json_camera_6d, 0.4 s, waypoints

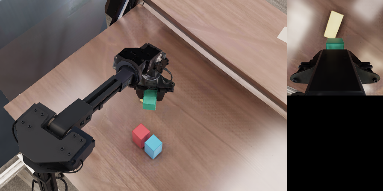R 16 -4 832, 1 45 89, 99 11 -7, 29. Camera 829, 0 -45 -89
{"arm": {"position": [0.016, -0.004, 0.832], "rotation": [0.132, -0.885, 0.446, 0.991, 0.112, -0.070], "gripper": 0.029}}

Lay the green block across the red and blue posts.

{"arm": {"position": [0.012, 0.031, 0.806], "rotation": [-0.150, -0.881, 0.449, 0.989, -0.137, 0.061], "gripper": 0.018}}
